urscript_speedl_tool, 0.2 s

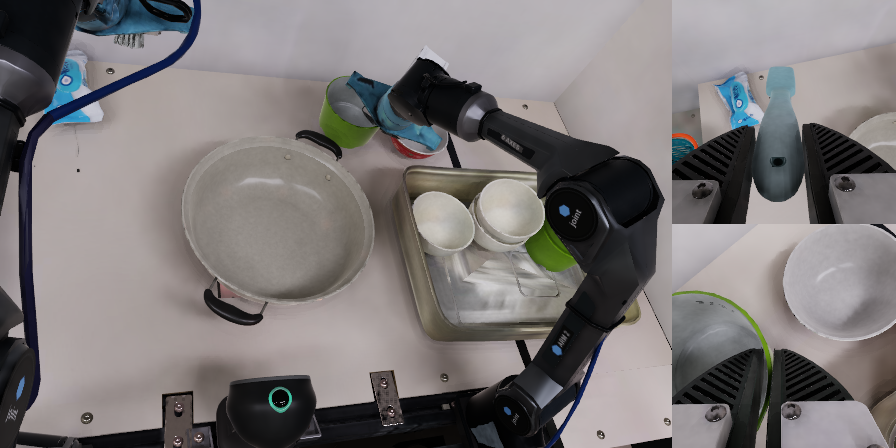R 281 641 642, 13 81 57, 89 16 -43, 6. L -104 415 480, 1 72 69, 100 0 -2, 30. Camera 734, 25 80 54, 95 -30 0

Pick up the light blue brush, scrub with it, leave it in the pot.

speedl(in_tool([0.002, -0.002, 0.000, -0.01, 0.00, 0.02]), a=5) # right
rq_move(255) # right
speedl(in_tool([0.000, 0.000, 0.000, 0.00, 0.00, 0.00]), a=5) # left
rq_move(255) # left
